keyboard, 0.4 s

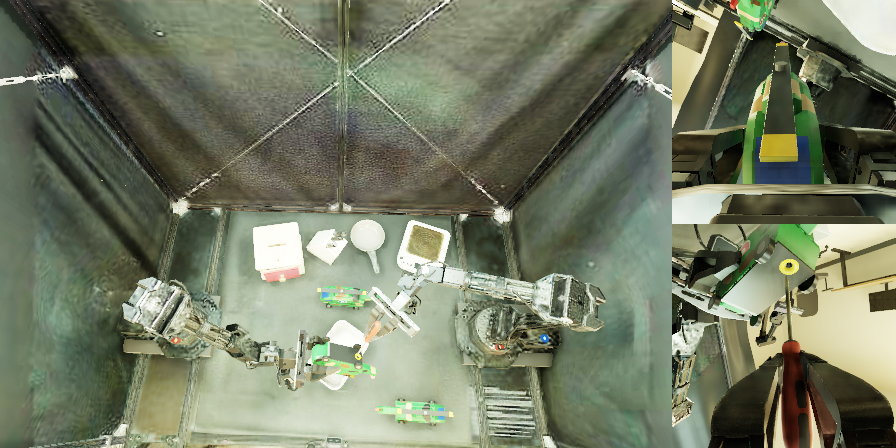R 87 977 158, -64 41 -65, 67 -10 -73, 13. L 1 1064 112, 99 10 -5, 0 44 90, 52. Camera 1244, 0 90 43, 100 0 0

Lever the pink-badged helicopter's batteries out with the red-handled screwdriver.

R> d4 f8 s3 k1 e1 j3 x13 L> x42
